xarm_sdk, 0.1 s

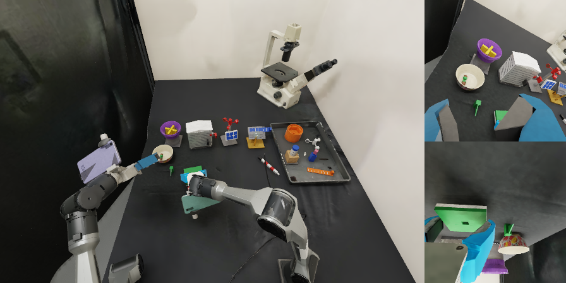R 390 93 41, 60 13 -79, -22 98 0, 87. L 331 258 268, 87 -16 -47, 9 -88 46, 126. Camera -112 -6 858, 66 1 -75, 1 -100 -1
right.set_servo_cartesian([389.8, 93.0, 41.4, 179.9, 37.6, -167.6])
right.set_gripper_position(490)
left.set_servo_cartesian([330.6, 258.5, 268.5, 135.4, -48.8, 42.3])
left.set_gripper_position(708)

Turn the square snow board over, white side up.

right.set_servo_cartesian([390.8, 94.9, 44.4, 179.9, 38.1, -167.4])
right.set_gripper_position(430)
left.set_servo_cartesian([330.8, 258.7, 268.4, 135.4, -48.9, 42.3])
left.set_gripper_position(712)
